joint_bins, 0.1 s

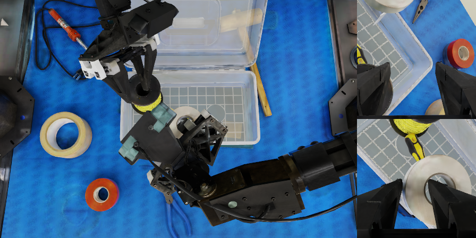R joints 22 24 -8 -36 76 68, -62 13 164, 53 23 -81, 71 -64 28, 25. L joints 27 6 18 -48 79 72, 23 91 187, -69 -24 -68, -67 57 48, 41. Camera -138 10 678, 20 0 -98, 1 -100 0

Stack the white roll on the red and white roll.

128 128 129 128 128 130 0 125 134 119 128 128 123 171
